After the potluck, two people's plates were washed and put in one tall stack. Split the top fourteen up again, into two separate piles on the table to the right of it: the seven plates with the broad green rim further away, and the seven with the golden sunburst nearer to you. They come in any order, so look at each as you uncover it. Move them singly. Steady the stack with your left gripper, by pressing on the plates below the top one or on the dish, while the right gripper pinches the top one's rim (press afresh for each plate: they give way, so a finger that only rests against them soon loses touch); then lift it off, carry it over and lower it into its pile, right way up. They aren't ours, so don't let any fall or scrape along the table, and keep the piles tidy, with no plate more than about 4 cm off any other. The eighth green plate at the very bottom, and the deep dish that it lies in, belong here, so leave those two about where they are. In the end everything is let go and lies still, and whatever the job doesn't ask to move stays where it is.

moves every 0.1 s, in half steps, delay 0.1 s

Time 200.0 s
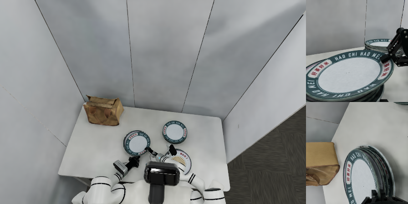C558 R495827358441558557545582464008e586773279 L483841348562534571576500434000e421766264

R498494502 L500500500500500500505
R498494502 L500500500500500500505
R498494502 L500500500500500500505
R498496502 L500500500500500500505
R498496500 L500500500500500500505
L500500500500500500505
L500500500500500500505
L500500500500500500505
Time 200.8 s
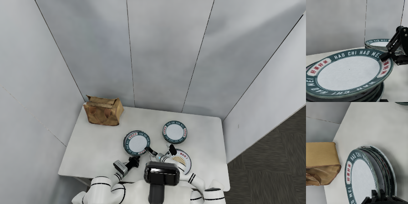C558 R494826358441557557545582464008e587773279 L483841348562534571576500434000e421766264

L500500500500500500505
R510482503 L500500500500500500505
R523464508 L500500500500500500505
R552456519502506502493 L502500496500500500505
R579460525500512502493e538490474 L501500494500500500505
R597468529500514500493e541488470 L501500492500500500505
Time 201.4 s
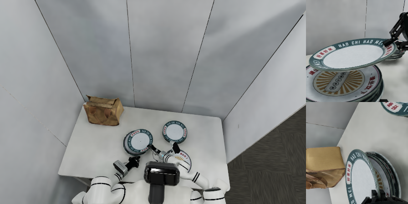C558 R504817362442555560542583464008e594770279 L483841348561535571576500435000e421766264

R597470525498514502493 L503500492500500500505
R599472527498512500493 L505500493500500500505
R603472530500512500493 L506498495500500500505
R603478532500512502493e551466483 L504500498500502500505
R603482532500512502493e544466480 L502502498500502500505
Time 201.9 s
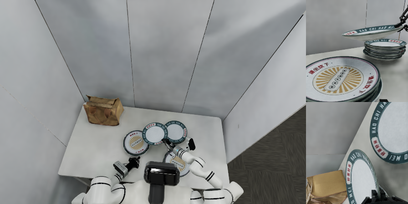C558 R529808370448554566536584459008e607762275 L483840347561535571576500435000e421766263

R603500528498514502493 L502500498500500500505
R605510530500514502493 L502500498500500500505
R603528532500514502493 L502500498500500500505
R597540531500512502493 L500500500500500500505
R572546523500508500493 L500500500500500500505
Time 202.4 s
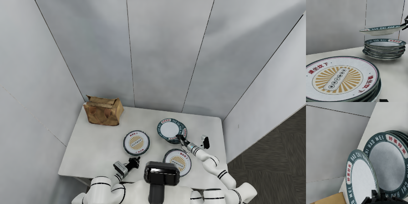C558 R554814377454554571528584454008e617753275 L483841347561535571576500435000e421766263

R552542523504506500493e514462543 L500500500500500500505
R524534516e504476542 L500500500500500500505
R513524513 L500500500500500500505
R503516510 L500500500500500500505
R504522504 L500500500500500500505
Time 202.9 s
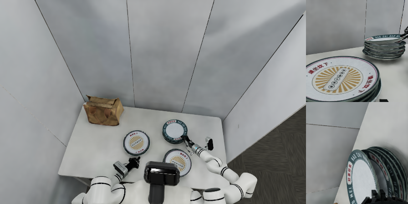C558 R560823380456552573527585456008e619747283 L483841347561535571576500435000e421766263

R504520500e496494520 L500500500500500500505
R504514500e498494516 L500500500500500500505
R504502504496502498514 L500500500500500500505
R504498504494500497508 L500500500500500500505
R500496498485500491513 L500500500500500500505
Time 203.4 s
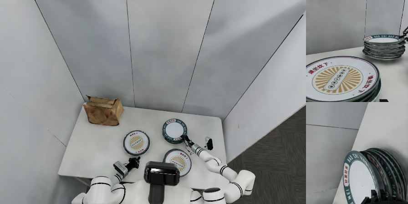C558 R560824381456554572528584454016e618747285 L483841347561535571576500435000e421766263

R504492500476500484507e481548464 L500500500500500500505
R500508480469502487507 L500500500500500500505
R502514476470498485500 L500500500500500500505
R506500483478498484500 L500500500500500500505
R514494483480500484500 L500500500500500500505
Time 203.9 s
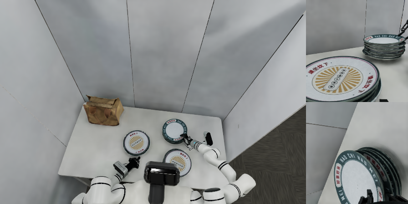C558 R561822379464573559537569437025e617750283 L483841347561535571576500435000e421766263

R521494472487498489500 L500500500500500500505
R527488467493498495500 L500500500500500500505
R524500476 L500500500500500500505
R515506491 L500500500500500500505
R506506495 L500500500500500500505
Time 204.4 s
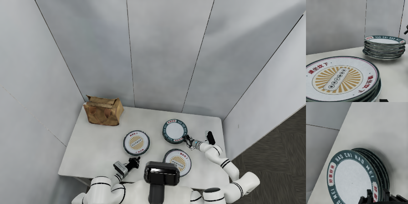C558 R564820374467577554540563434025e619746285 L483841347561535571576500435000e421766263

R506506495 L500500500500500500505
R506506495 L500500500500500500505
R506506495 L500500500500500500505
R504504498 L500500500500500500505
R504502498 L500500500500500500505
L500500500500500500505
L500500500500500500505
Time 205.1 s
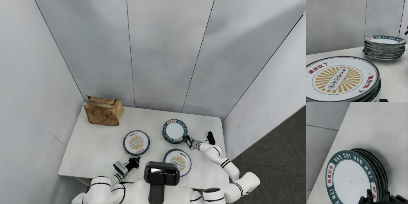C558 R565820374468578554541563433025e619746285 L483841347561535571576500435000e421766263

L500500500500500500505
L500500500500500500505
R475496492500498500489 L500500500500500500505
R451492487500496500489 L500500500500500500505
R416490480502490500492 L500500500500500500505
R400490479502486500500 L500500500500500500505
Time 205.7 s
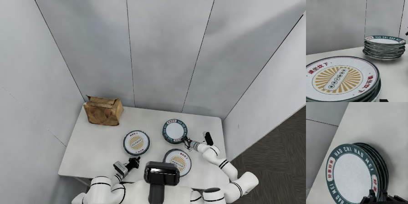C558 R557819371467578553542562434014e616749286 L483841347561535571576500435000e421766263

R389496476502484500500 L500500500500500500505
R391502478502484500500e443554515 L500500500500500500505
R389508476502484502500e435558510 L500500500500500500505
R387512474500486504500 L500500500500500500505
R389516474500484502500 L500500502500502500505
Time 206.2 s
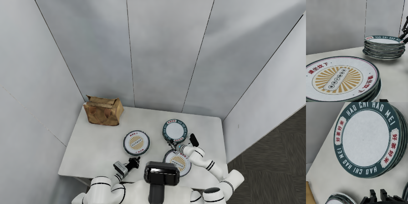C558 R530821364461578548551562441014e603760290 L483841347561535571576500435000e421766263

R393520478502484502500 L501500506500502500505
R393522478502486502500e426540505 L499500506500500500505
R391520478502486502500e422536505 L499500506500500500505
R399516477500488502500 L497500506500500500505
R414514480500490502500 L497500506500498500505
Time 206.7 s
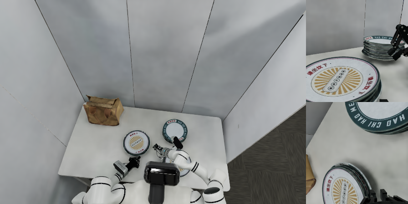C558 R505828359455578544558563448014e588767293 L484840348562534571575500434000e421766264

R435510488 L496502504500498500505
R447508491 L498502502500500500505
R470502497 L498500502500500500505
R486498497e501494512 L498498502500500500505
Re507492511 L498500502500500500505
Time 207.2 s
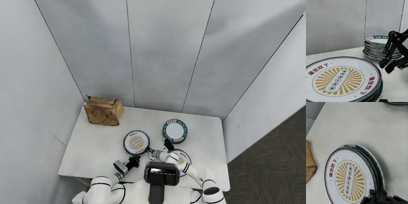C558 R495830356454578543558563449014e580769295 L484840348562534571575500434000e421766264

R502498504 L498502500500500500505
L498500500500500500505
L500498502500500500505
L500498502500500500505
L500500500500500500505
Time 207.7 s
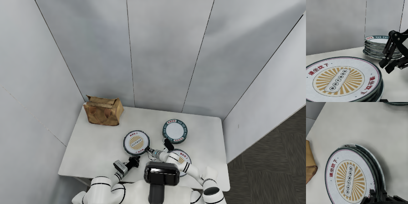C558 R495830357454578543559563449014e580768296 L483841348562535571575500434000e421766264

L500500500500500500505
R493512509 L500500500500500500505
R485526515 L500500500500500500505
R483520510 L500500500500500500505
R486510503e498488522 L500500500500500500505
R492506503500500502486e506482526 L500500500500500500505
